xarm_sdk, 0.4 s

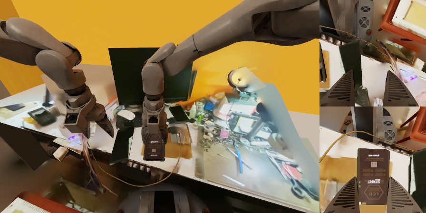R 295 43 39, 2 0 -100, -1 100 0, 87. L 278 276 97, 19 1 -98, -5 100 0, 92. Base. Camera -120 23 508, 84 0 -55, 0 -100 0
right.set_servo_cartesian([295.4, 43.1, 39.4, -180.0, 1.3, -179.7])
right.set_gripper_position(616)
left.set_servo_cartesian([278.4, 276.5, 97.5, 179.9, 10.8, -177.1])
left.set_gripper_position(650)
base.move(0.0, 0.0, 0.0)

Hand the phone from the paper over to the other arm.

right.set_servo_cartesian([311.2, 28.1, 63.7, -179.6, 2.7, -178.4])
right.set_gripper_position(630)
left.set_servo_cartesian([278.7, 276.8, 97.4, 179.9, 10.8, -177.1])
left.set_gripper_position(658)
base.move(-0.2, 0.0, 0.0)
